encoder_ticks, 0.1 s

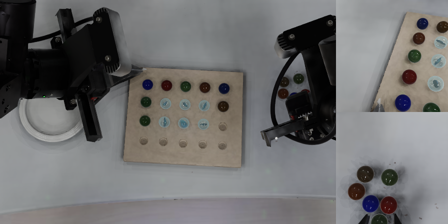R joints 19 98 64 -29 1 0, 378 -169 17, 40 14 -90, 33 -94 0, 20. L joints -15 117 74 -6 46 44, 430 51 17, 21 -82 -53, -97 -24 -1, 0. Camera 162 6 691, 30 0 -95, -3 -100 -1
2268,3160,2777,1715,2056,2050,20,1879,3381,2890,1978,2572,2554,0

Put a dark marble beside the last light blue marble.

2268,3160,2774,1714,2053,2045,21,1877,3380,2890,1970,2560,2551,0
